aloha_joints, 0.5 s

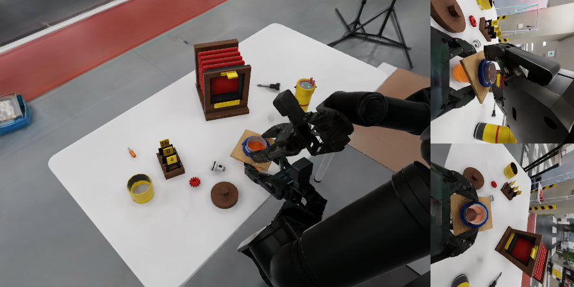R joints -9 -11 47 -114 -51 48 -62, 396 57 85, 69 15 -71, 21 -98 0, 78. L joints 151 149 79 -77 32 -42 65, 398 55 46, 97 -20 -12, -20 -98 0, 62. Camera 73 535 789, 45 -44 -77, -70 -71 0
[2.644, 2.608, 1.379, -1.341, 0.566, -0.730, 1.139, 0.67, -0.154, -0.185, 0.822, -1.993, -0.890, 0.830, -1.078, 0.84]

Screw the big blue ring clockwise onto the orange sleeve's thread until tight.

[2.644, 2.608, 1.378, -1.341, 0.566, -0.730, 1.139, 0.22, -0.154, -0.167, 0.837, -1.972, -0.908, 0.783, -1.137, 0.40]
